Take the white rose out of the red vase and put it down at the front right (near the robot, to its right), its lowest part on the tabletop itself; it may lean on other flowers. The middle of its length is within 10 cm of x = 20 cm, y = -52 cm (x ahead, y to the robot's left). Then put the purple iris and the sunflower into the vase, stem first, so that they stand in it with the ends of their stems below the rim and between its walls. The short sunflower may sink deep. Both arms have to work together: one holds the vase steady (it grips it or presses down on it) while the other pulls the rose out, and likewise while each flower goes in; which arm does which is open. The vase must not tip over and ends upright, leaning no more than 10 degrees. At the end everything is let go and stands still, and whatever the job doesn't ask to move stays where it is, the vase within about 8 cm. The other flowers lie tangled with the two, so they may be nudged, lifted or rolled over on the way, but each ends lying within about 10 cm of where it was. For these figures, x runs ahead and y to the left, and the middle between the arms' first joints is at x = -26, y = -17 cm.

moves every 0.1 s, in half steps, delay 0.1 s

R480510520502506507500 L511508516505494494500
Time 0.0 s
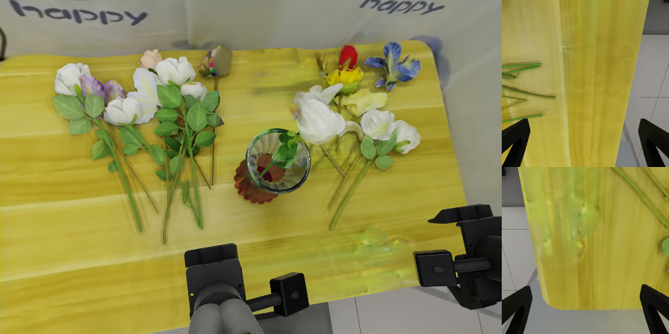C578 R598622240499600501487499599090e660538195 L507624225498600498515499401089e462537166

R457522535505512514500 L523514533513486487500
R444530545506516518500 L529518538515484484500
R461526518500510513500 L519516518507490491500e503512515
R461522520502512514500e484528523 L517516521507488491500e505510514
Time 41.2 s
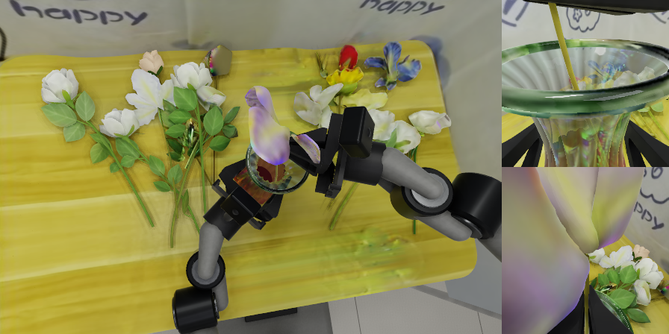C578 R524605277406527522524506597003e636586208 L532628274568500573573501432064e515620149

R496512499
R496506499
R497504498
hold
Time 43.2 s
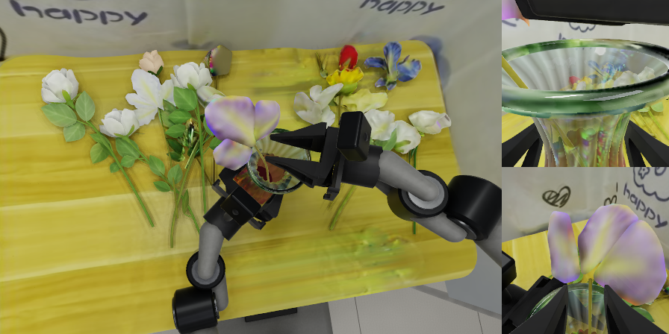C578 R527605275406526521523507597030e638585206 L532628274568500573573501432064e515620149

R569482509
R557498531510506487500
R545508553519510479500
R528506545515510484500
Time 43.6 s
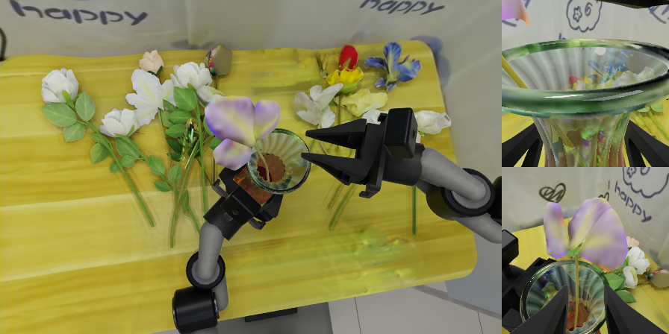C578 R539605281409532526527498596030e644581205 L532628274568500573573501432064e515620149

R519508550513512487500
R514518564514514485500
R513520574515518484500
R507520569510520487500
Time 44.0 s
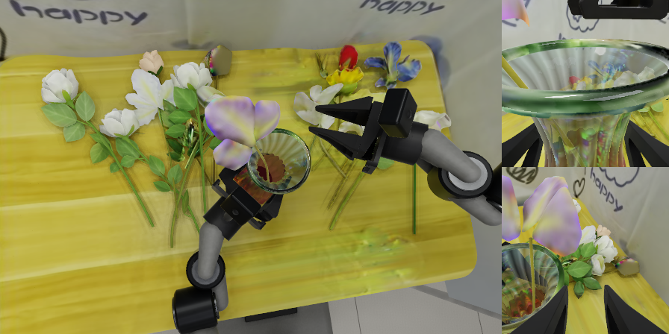C578 R542608291415537536534488593030e641581207 L532628274568500573573501432064e515620149

R504526566509520489500
R504530569509522489500
R505534565505526491500
R504534564503528492500
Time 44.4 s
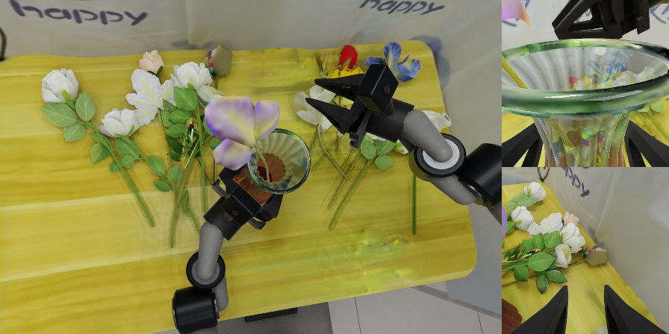C578 R543615304424541550547481586030e634583211 L532628274568500573573501432064e515620149

R505528552502524494500
R513534548498528496500
R522540553495536496500
R516530535497524498500
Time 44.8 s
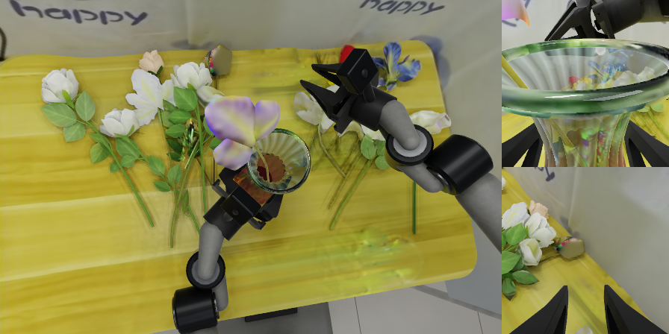C578 R545623315438543565563479575030e625587213 L532628274568500573573501432064e515620149

R516538518493522499500
R530542523490532500500
R544554519483538499500
R543556506482536501500
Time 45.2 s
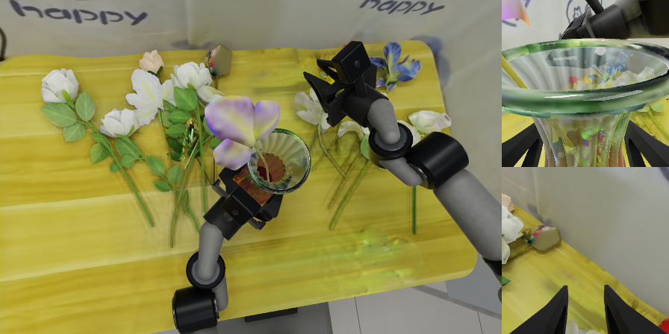C578 R550630318450548572575483563030e620590212 L532628274568500573573501432064e515620149

R549550495482536501500
R554550489479534501500
R560546478476534502500
R561538474479532501500e489544466
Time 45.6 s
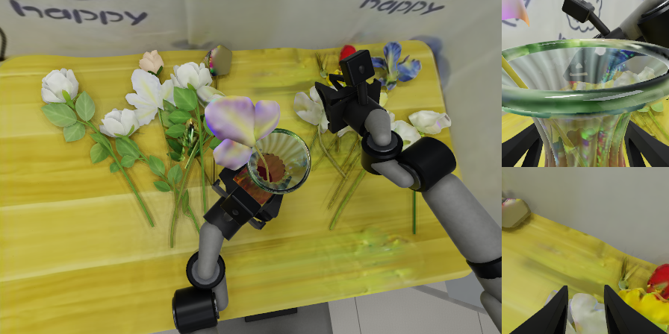C578 R562641316469559575590492543030e617596209 L532628274568500573573501432064e515620149

R535520481487518500500e483538469
R535526474486518502500
R537528468483520502500
R547522473484520501500
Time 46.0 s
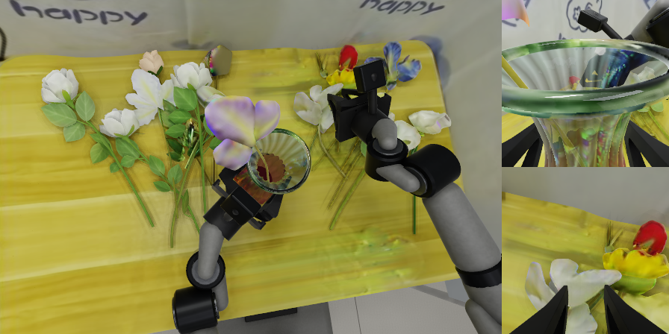C578 R570646311478566572595497531030e615602204 L532628274568500573573501432064e515620149

R537518475486516499500e479530471
R530512478490512500500e472532471
R520510480492510501500
R512512479492506501500
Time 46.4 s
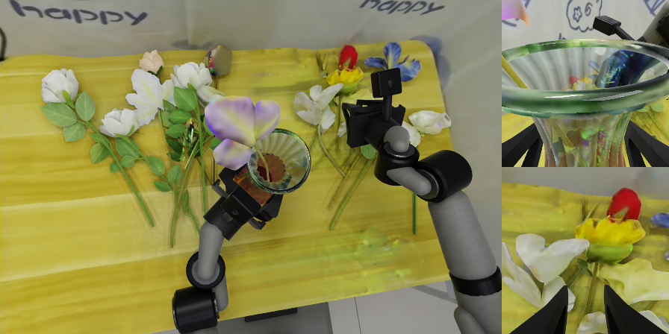C578 R575648307484570569597499524030e612606200 L532628274568500573573501432064e515620149

R514506485493506499500
R519502492496506499500e474516485
R515502491496506499500e466518481
R506504489495504504500
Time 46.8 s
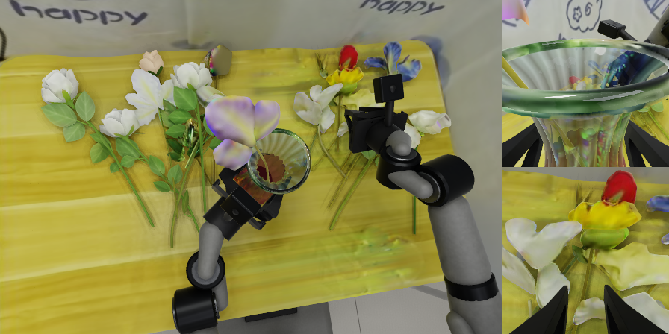C578 R578649306487572568598498520030e610608197 L532628274568500573573501432064e515620149

R503506490496502502500
R511502493496504499500
R513502493e471510488
R510498497e473510489
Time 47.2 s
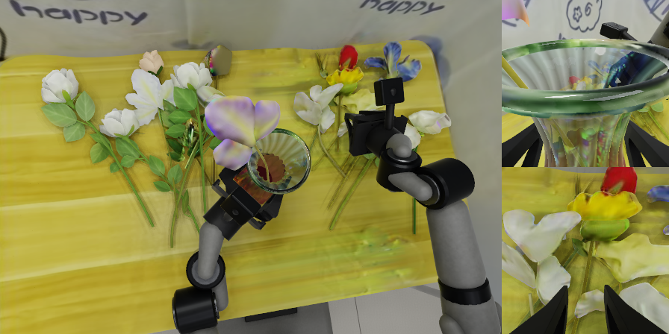C578 R579649305488573567598498519030e607609196 L532628274568500573573501432064e515620149

R498500496
hold
R501502496
R502502497
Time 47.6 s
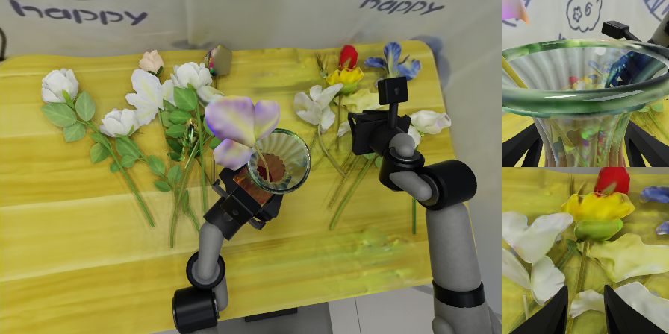C578 R579649305488573567598499519030e605610195 L532628274568500573573501432064e515620149

hold
hold
hold
R495520509490508500488
R491542521478514498488
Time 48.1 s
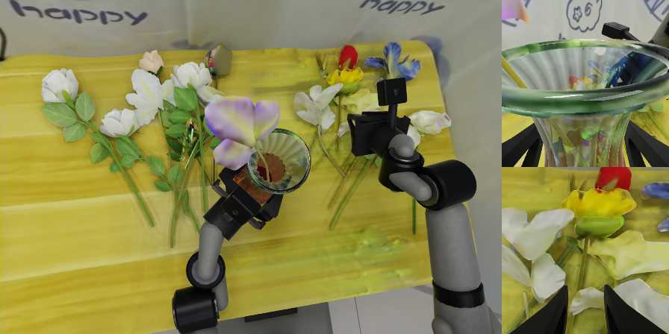C578 R579651304489575565599500517024e602608197 L532628274568500573573501432064e515620149

R488548526475516496493
R488526531482514496500e433452554
R489508527491508498500e445464535
R483506522
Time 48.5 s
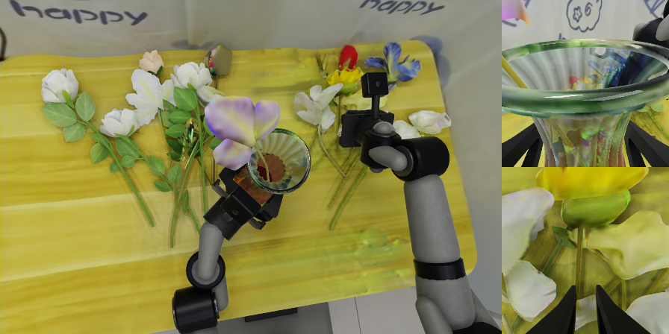C578 R579661308497585552600499507016e594602205 L532628274568500573573501432064e515620149

R487510520
R499514517
R503506515
R499502514e481488508
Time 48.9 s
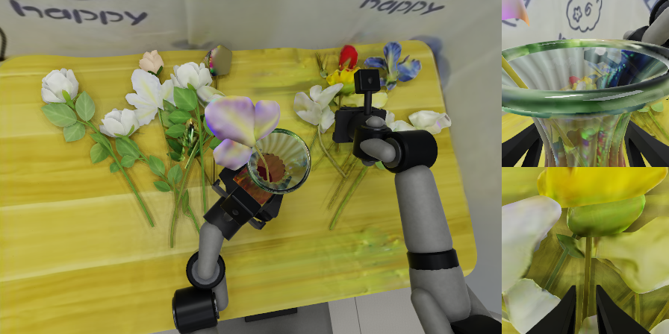C578 R577664309496585552600500507016e590599208 L532628274568500573573501432064e515620149

R499500517e479488507
R493504512
R491504511
R499502514
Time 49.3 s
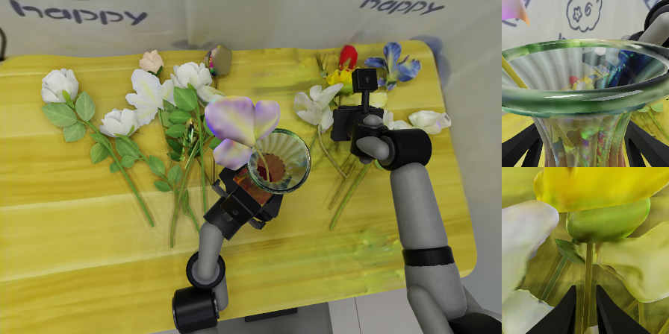C578 R576666311496585552600500508016e588597209 L532628274568500573573501432064e515620149

R503502515
R499498512
R498496509
R501496506
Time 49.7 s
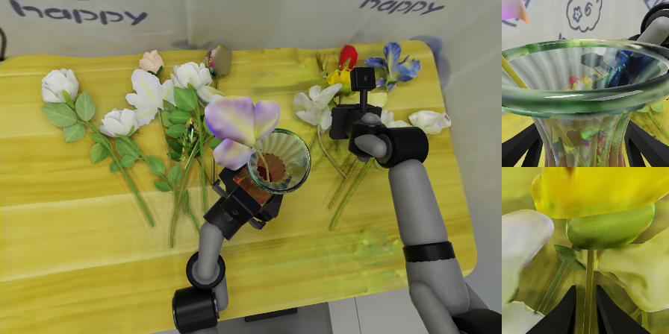C578 R576667312496585552600500507016e588595211 L532628274568500573573501432064e515620149

R502496507
R501496506
R501496506e491500498
R502496504
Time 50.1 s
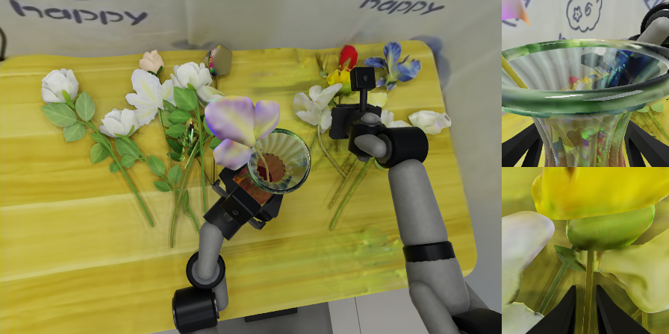C578 R577667312496585553600500508016e588595211 L532628274568500573573501432064e515620149

R498498503
hold
hold
hold
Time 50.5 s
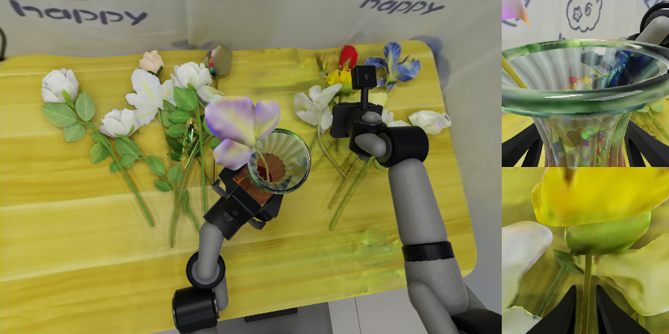C578 R577666313496585553600500508016e587595211 L532628274568500573573501432064e515620149

hold
R498500499500500500484
R501500498500500500484
hold
hold
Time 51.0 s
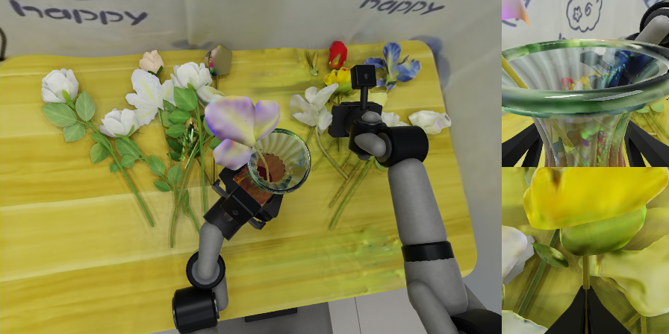C578 R576666313496584554600500508000e587595211 L532628274568500573573501432064e515620149

hold
hold
R500480497509498502500
R501460496519496502500
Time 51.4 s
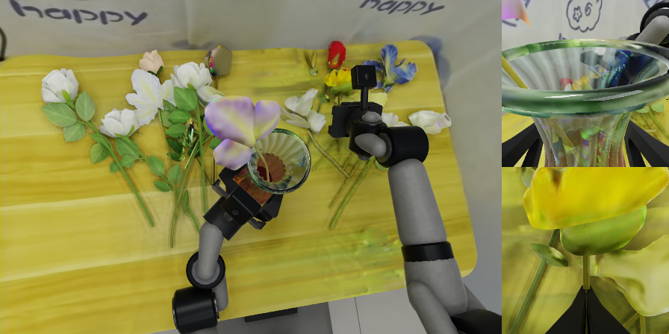C578 R576664313495583556600501508000e587597208 L532628274568500573573501432064e515620149

R500454490522496502500
R509468482517498501500
R505468484519496502500
R495456491520494503500
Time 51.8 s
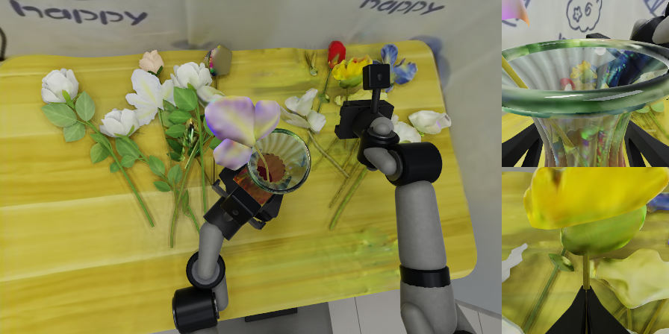C578 R576653312493573568599500511000e589606199 L532628274568500573573501432064e515620149

R480446497522488507500
R469438504525480514500
R460428502526476515500
R460424499526476515500
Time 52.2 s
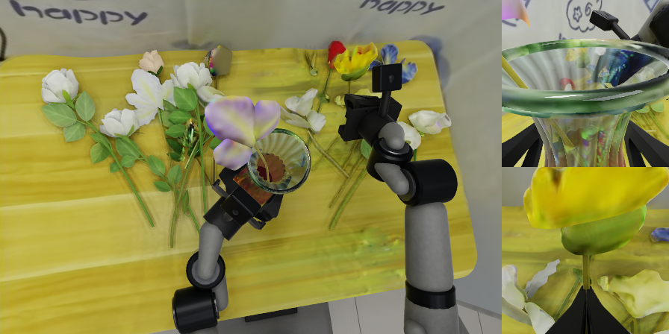C578 R571641313479560577597505523000e592610193 L532628274568500573573501432064e515620149

R452420493526474515500
R456418491525476514500
R457416484525476514500
R454414477525476514500
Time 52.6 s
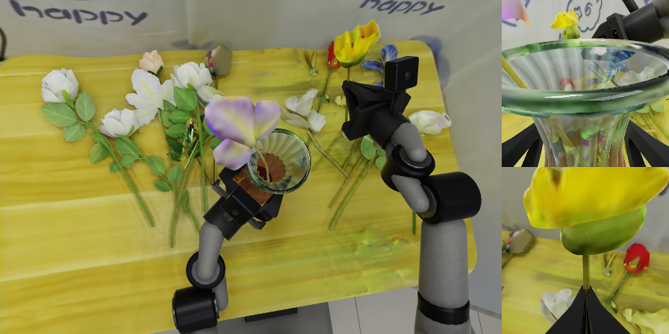C578 R561623311460542581591509540000e597613189 L532628274568500573573501432064e515620149

R454416472525474514500
R455418467525474514500
R454420462525474514500
R452420455525474514500
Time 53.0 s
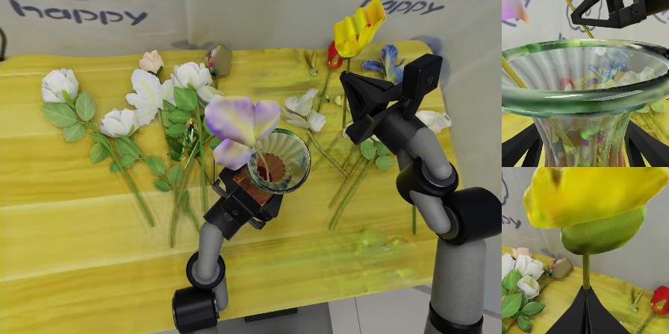C578 R552606305442524578582509557000e600614186 L532628274568500573573501432064e515620149

R451426449523474516500
R451430446523474516500
R447438441525474514500
R446444435523472513500
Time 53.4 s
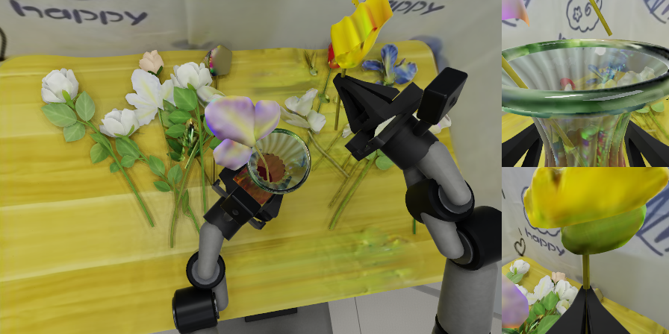C578 R542591295428504569569506572000e603616182 L532628274568500573573501432064e515620149

R448460437520474513500
R456474446517480511500
R461486452514482508500
R479490471508490506500
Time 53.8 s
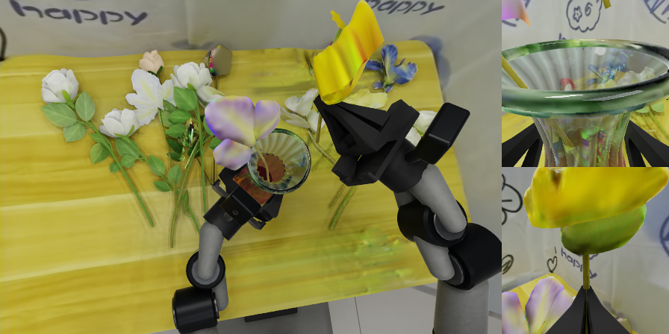C578 R533584284418491557557501582000e604617179 L532628274568500573573501432064e515620149

R482496478506492505500
R478498476506490505500e514500495
R475500473506490505500e515500497
R480506480505492504500
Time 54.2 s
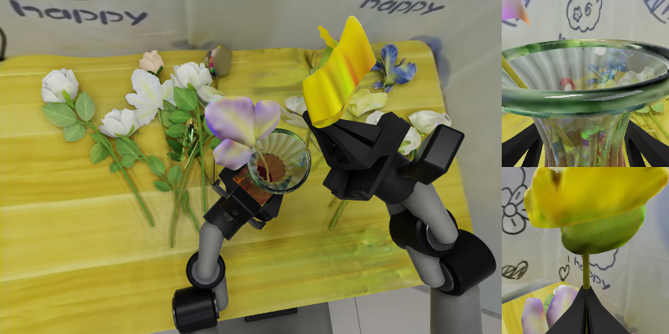C578 R529583279415485551552498586000e606617177 L532628274568500573573501432064e515620149

R485502483505494504500
R488502486503496502500
R488506486502496501500
R489506489502496501500
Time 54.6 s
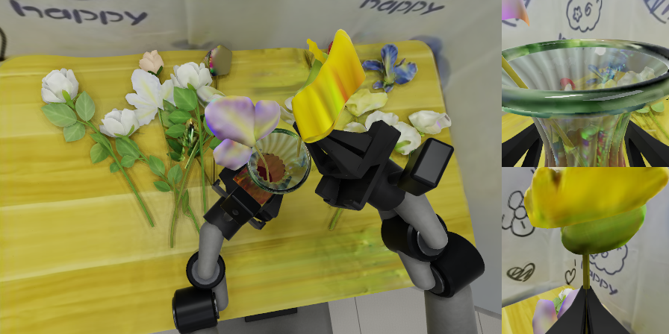C578 R527583277415482549550497587000e606617177 L532628274568500573573501432064e515620149

R490504490502494501500
R491504488
R491502488502496501500
R493502492
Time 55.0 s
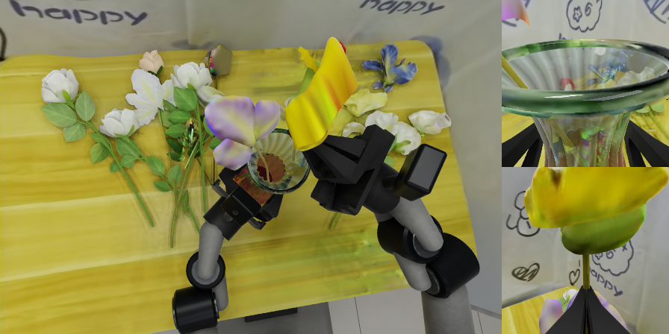C578 R525583276413481547548497588000e606618176 L532628274568500573573501432064e515620149

R496502495
R497504498
R497502498
R497502498
R498502499
R498502499
hold
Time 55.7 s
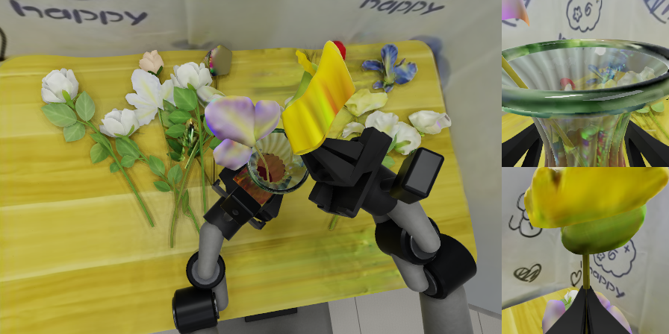C578 R525583275413481546547497588000e607618176 L532628274568500573573501432064e515620149

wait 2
R496524502498500496500
R492548504496500492500
R491558505493500489500
R492548504495500491500
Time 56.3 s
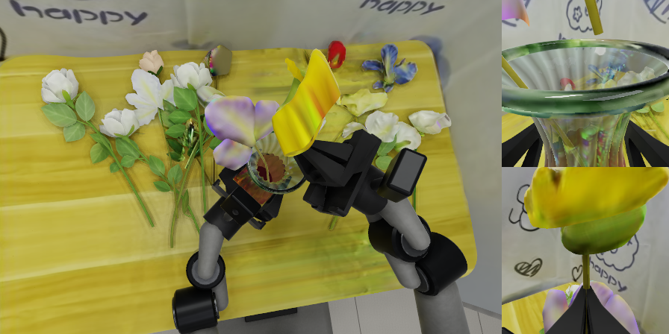C578 R524590276412485546547497588000e607618176 L532628274568500573573501432064e515620149

R495536504496500492500
R496524502
R499518502
R498516503500500497500
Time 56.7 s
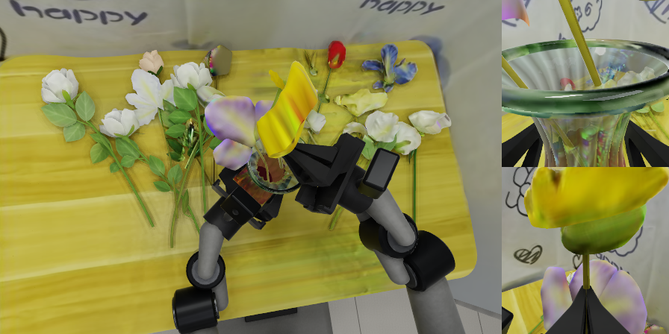C578 R523596276412489546546498589000e607618176 L532628274568500573573501432064e515620149

R498520503498500496500
R498516503498502496500
R499512502498502496500
R499512502
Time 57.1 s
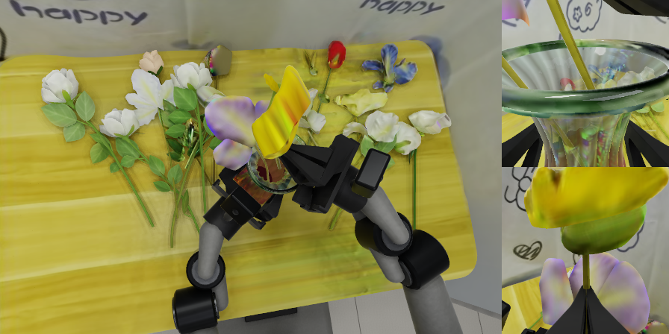C578 R522598276412491546546498589000e607618176 L532628274568500573573501432064e515620149

R499514504498502496500
R499516504
R499512504
R502506504
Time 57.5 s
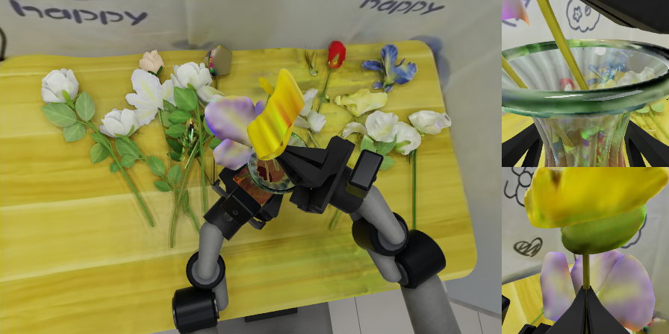C578 R522601276411493546546498589000e607618176 L532628274568500573573501432064e515620149

R502502504
R502498504
R502498504
R502498504
R502498504
hold
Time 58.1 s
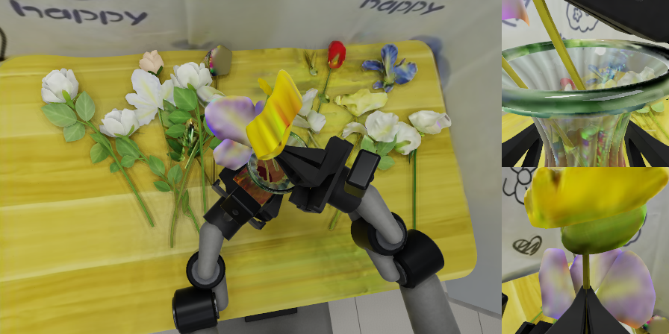C578 R522601276412493546547498588000e607618176 L532628274568500573573501432064e515620149

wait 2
R502500501500500497514
R502502501498500499514
R500502500500500500512
hold
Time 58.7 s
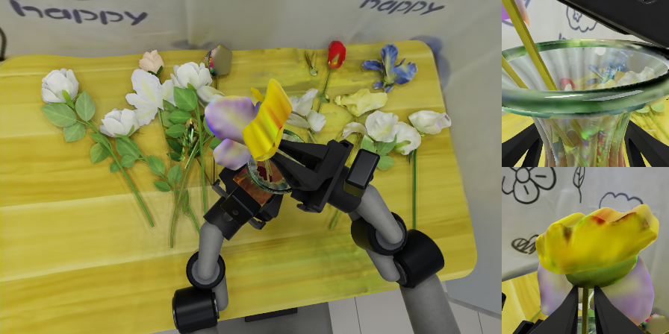C578 R522602276412494547547498588014e607618176 L532628274568500573573501432064e515620149

hold
hold
hold
R503508500493500487500
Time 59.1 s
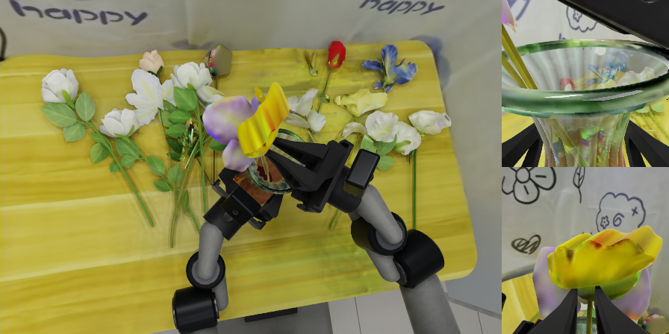C578 R522602276412495547547498588014e608617177 L532628274568500573573501432064e515620149

R504516498486500476500
R505516496483500469500
R504516498483500469500
R506522499485500468500
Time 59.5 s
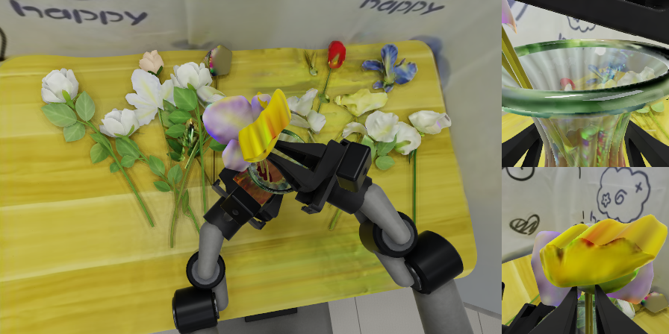C578 R523606276413515546547500588014e610616180 L532628274568500573573501432064e515620149

R506522499485500468500
R507520498483500469500
R507516498483500469500
R521504493491500483500
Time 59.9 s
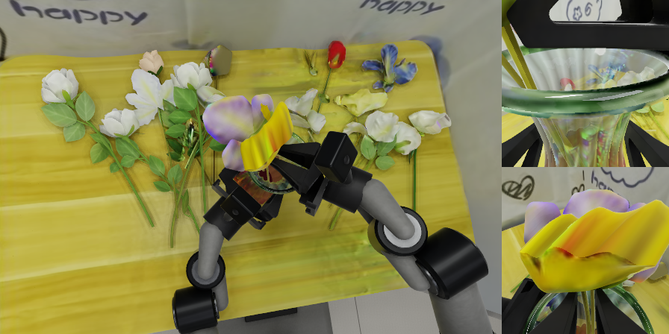C578 R524610275418539543547501588014e613613186 L532628274568500573573501432064e515620149

R531494486501500496500
R540496481503500502500
R540508475499498504500
R541502476
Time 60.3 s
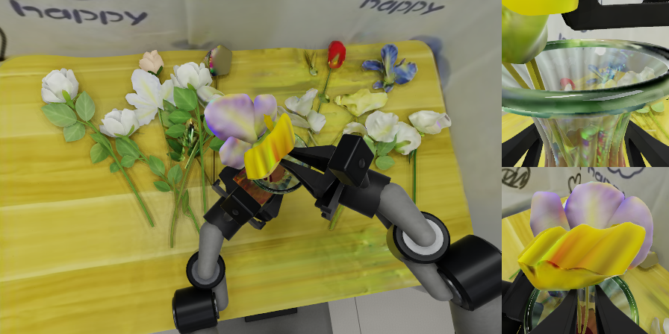C578 R530608273419539544547499588014e618612185 L532628274568500573573501432064e515620149

R543494478499498504500e542500475
R551490484504496511500e547500466
R555492492508496516500
R547500491506494515500
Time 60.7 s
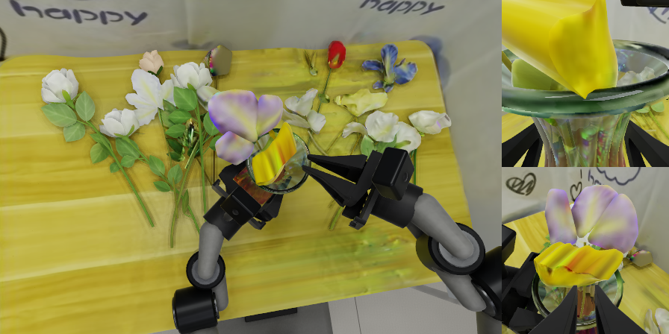C578 R541605272416530545547498588014e624613179 L532628274568500573573501432064e515620149

R531502486503494512500
R526496490503494510500
R525496494501496508500e522496484
R518496494502496507500e523494490
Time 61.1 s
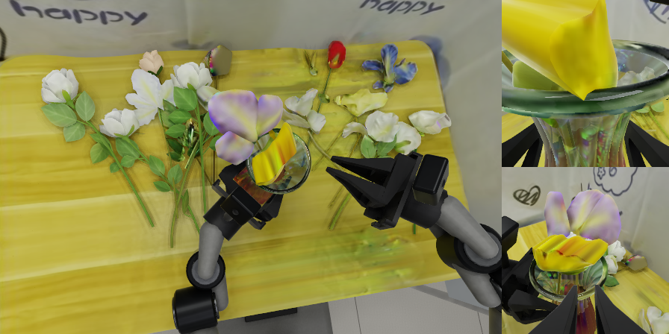C578 R546604270412523542543499590014e628614173 L532628274568500573573501432064e515620149

R515500497502498504500
R514502498501500506500
R512500497
R509500495499496504500e516494495
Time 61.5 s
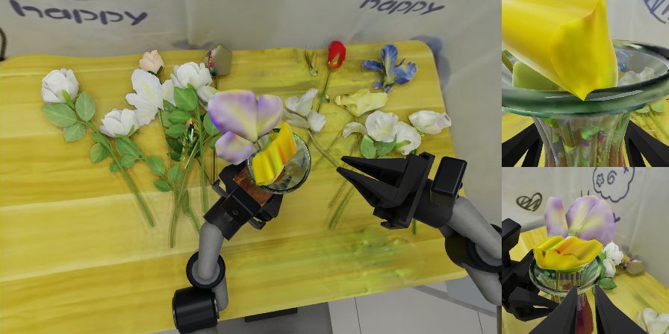C578 R549603270411519542543499590014e630613172 L532628274568500573573501432064e515620149

R509498495e520492498
R511500499502498501500
R509500502
R503502500
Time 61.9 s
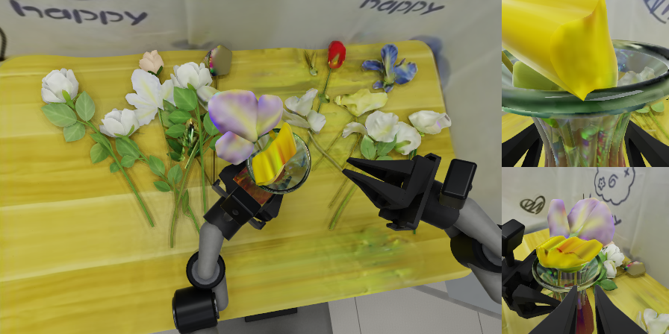C578 R551602270411517542542499591014e632613171 L532628274568500573573501432064e515620149

R501504496
R501504496
R501504498
R501504498
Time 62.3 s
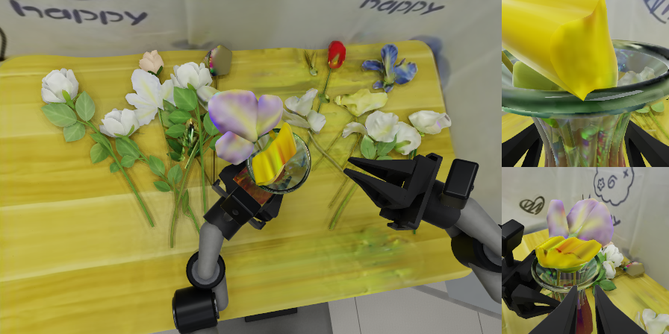C578 R551602270411517542542499591014e632613171 L532628274568500573573501432064e515620149

hold
L498500499500500500527
L498500496500500500527
L480498477500500500519
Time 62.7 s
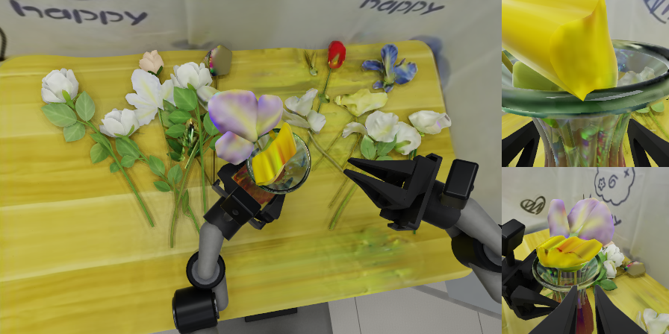C578 R551602269411517542542499591014e632613171 L532628274568500573573501432087e515620147

L462496458
L454500449
L466506453
L474504462
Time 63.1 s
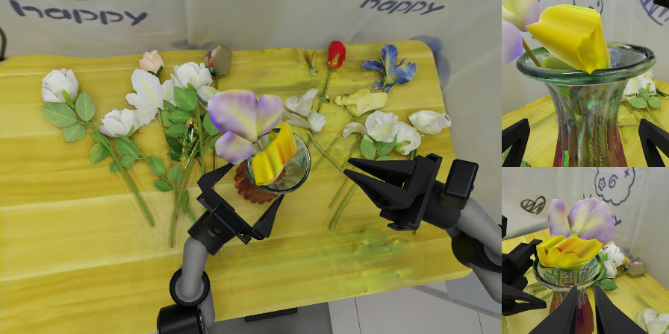C578 R551602269411517541542499591014e632613171 L525626267567500574574501433089e514620143

L484500478
L488502480
L489500479
L484502478
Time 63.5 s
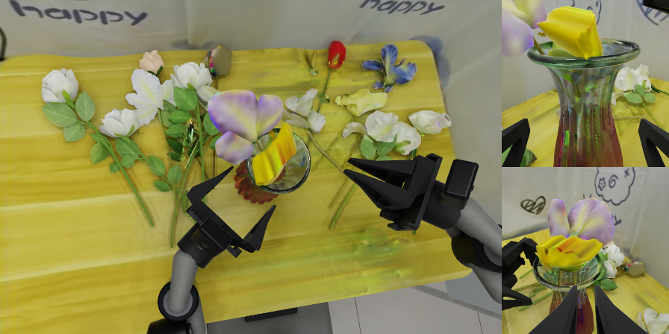C578 R551602269411517541542499591014e632613171 L521626263567500574574501433089e513619139

L489502481
L491500485
L493498487
L493500487
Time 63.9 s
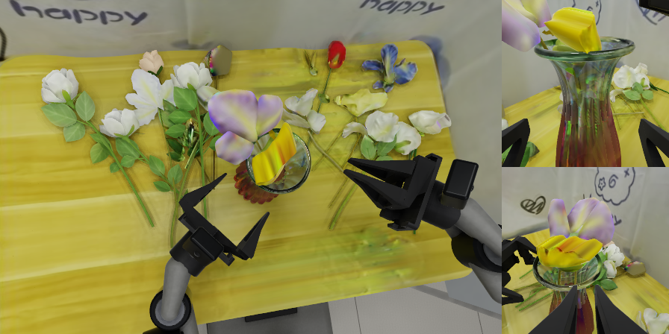C578 R551602269411517541542499591014e632613171 L519626261567500574574501433089e513619137

L493500487
L493502487
L496502489
L498502493
